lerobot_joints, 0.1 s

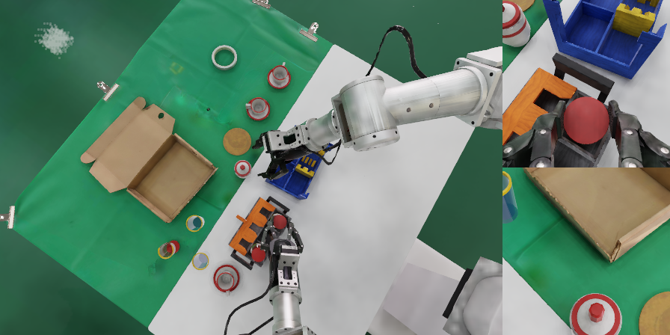R joints 53 29 -148 87 45 -56 90, 455 -43 131, 36 35 -87, 70 -72 0, 79. L joints -24 -52 144 -97 -68 24 -49, 301 72 90, 32 -57 -76, -87 -49 0, 41. Camera 402 84 886, 8 -13 -99, -83 -55 0
{"right_j1.pos": 53.4, "right_j2.pos": 28.9, "right_j3.pos": -148.0, "right_j4.pos": 86.7, "right_j5.pos": 44.6, "right_j6.pos": -56.3, "right_j7.pos": 90.4, "right_grip.pos": 66, "left_j1.pos": -23.9, "left_j2.pos": -52.1, "left_j3.pos": 144.0, "left_j4.pos": -96.8, "left_j5.pos": -67.8, "left_j6.pos": 23.9, "left_j7.pos": -49.3, "left_grip.pos": 35}

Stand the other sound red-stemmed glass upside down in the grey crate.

{"right_j1.pos": 53.4, "right_j2.pos": 28.9, "right_j3.pos": -148.0, "right_j4.pos": 86.7, "right_j5.pos": 44.6, "right_j6.pos": -56.3, "right_j7.pos": 90.4, "right_grip.pos": 66, "left_j1.pos": -24.1, "left_j2.pos": -51.3, "left_j3.pos": 144.6, "left_j4.pos": -95.1, "left_j5.pos": -69.3, "left_j6.pos": 23.2, "left_j7.pos": -47.5, "left_grip.pos": 23}
